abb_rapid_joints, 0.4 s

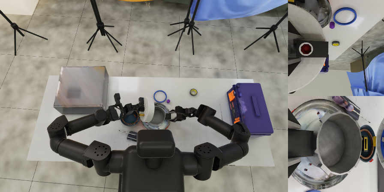R joints -46 -63 83 -98 -31 1 37, 351 -159 107, 2 71 -70, 100 -3 0, 52. L joints -63 71 -97 -122 143 6 -2, 377 71 258, 38 -84 -38, 10 -37 92, 34. Camera -19 35 1404, 38 1 -92, 3 -100 0
T_ROB_R: MoveAbsJ [-46.1,-62.6,83.5,-97.6,-30.5,1.3,37.1], vmax, fine, tool0;
T_ROB_R: g_MoveTo 51.9;
T_ROB_L: MoveAbsJ [-62.8,70.9,-97.1,-122.2,142.5,5.8,-1.9], vmax, fine, tool0;
T_ROB_L: g_MoveTo 33.9;

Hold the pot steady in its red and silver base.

T_ROB_R: g_MoveTo 11.1;
T_ROB_L: MoveAbsJ [-62.7,66.5,-91.4,-133.3,142.1,-7.4,26.6], vmax, fine, tool0;
T_ROB_L: g_MoveTo 0.0;
